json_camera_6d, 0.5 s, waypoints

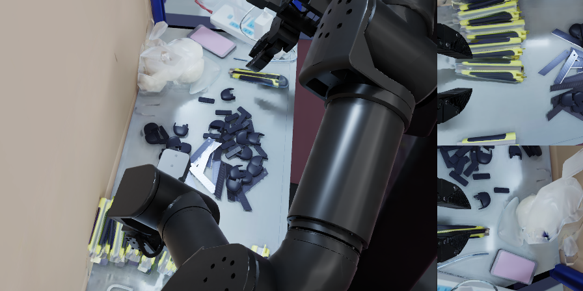R 86 -208 1377, -49 40 78, 23 -80 55, 33. L -95 197 1083, 7 40 91, 95 25 -18, 46. Camera 1107, 0 -57 -82
{"right": {"position": [0.086, -0.208, 1.377], "rotation": [-0.843, -0.449, -0.297, 0.232, -0.800, 0.553], "gripper": 0.033}, "left": {"position": [-0.095, 0.197, 1.083], "rotation": [0.295, -0.883, 0.364, 0.953, 0.245, -0.177], "gripper": 0.046}}

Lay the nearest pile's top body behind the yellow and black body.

{"right": {"position": [0.086, -0.208, 1.377], "rotation": [-0.842, -0.450, -0.298, 0.231, -0.800, 0.554], "gripper": 0.032}, "left": {"position": [-0.101, 0.203, 1.089], "rotation": [0.290, -0.886, 0.362, 0.955, 0.243, -0.171], "gripper": 0.046}}
